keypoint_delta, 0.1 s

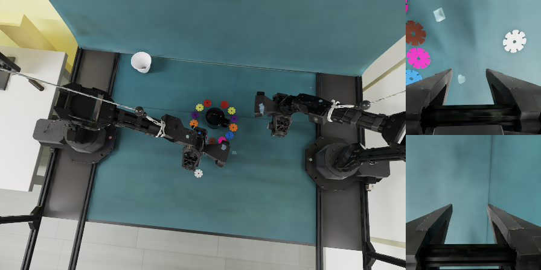R 266 977 315, -21 98 2, 11 0 99, 42. L -11 1005 195, 8 100 -3, -31 -1 -95, 42. Camera 1048, 1 97 26, 100 -1 0

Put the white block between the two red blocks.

R500500500500500505499500496 L528498438484502511485501501
